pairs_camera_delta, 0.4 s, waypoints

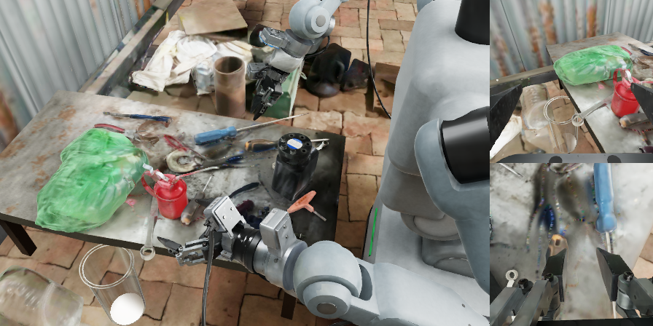R 26 -138 1166, -44 71 55, -29 -69 66, 31. L -121 100 751, -81 -21 55, 56 -57 60, 101. Camera 859, 0 -69 -72

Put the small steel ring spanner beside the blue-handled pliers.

R: position x=+122 y=+65 z=-10 rotation rx=+1.7 ry=-4.5 rz=-10.6 grip=-7
